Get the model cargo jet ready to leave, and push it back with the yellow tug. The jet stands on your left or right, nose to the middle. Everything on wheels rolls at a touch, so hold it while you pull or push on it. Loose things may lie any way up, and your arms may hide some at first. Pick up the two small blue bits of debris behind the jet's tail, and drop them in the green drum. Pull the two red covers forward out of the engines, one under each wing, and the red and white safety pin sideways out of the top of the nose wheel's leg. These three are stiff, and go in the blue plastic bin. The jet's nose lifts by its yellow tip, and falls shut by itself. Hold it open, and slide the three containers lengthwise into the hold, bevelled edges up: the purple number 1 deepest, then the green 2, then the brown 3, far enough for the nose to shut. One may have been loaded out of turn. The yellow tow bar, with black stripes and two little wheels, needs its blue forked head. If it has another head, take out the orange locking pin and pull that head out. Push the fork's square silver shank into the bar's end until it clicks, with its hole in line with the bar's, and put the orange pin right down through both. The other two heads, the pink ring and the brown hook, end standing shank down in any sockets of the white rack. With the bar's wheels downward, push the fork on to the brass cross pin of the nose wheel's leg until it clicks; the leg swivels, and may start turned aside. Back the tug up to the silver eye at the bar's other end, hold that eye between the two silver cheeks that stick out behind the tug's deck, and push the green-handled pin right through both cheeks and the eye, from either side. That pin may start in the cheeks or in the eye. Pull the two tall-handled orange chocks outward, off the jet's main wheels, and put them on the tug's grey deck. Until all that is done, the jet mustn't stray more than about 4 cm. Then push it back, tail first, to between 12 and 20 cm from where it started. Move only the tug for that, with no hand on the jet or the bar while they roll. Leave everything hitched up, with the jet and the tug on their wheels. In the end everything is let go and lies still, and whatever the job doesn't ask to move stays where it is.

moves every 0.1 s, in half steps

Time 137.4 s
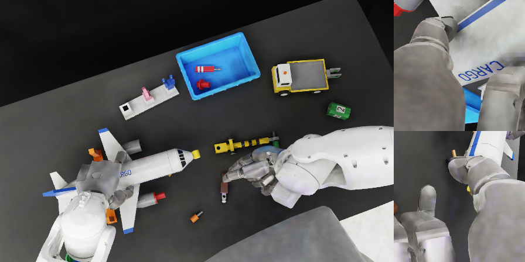C579 R518719269418538458470408474026e623641277 L456726269513599504469501595053e429662164

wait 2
R488508502e489508504
R456530501497500501500e457530514
R416550492491502505500e421558521
R387556475486504507500e399576513
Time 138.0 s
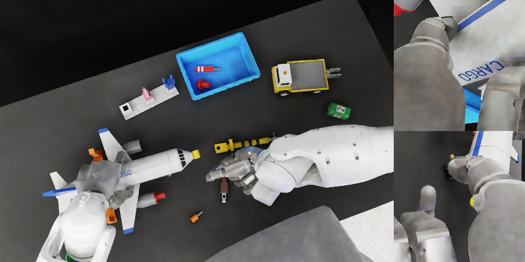C579 R505727269416535458472406479026e612649279 L456726269513599504469501595053e429662164

R377552462483506508500e396582499
R388540456485506509500e410572487
R428522465489504506500e441546485
R473506482e479516493
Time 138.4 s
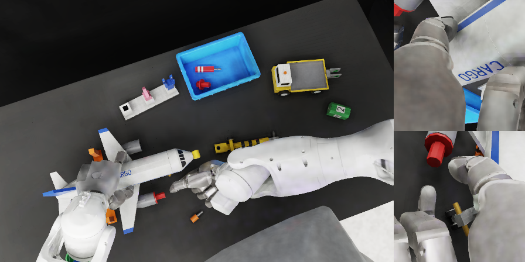C579 R486734263413527458476404489026e596661277 L456726269513599504469501595053e429662164

R495502496
hold
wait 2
R493502497
R487504494
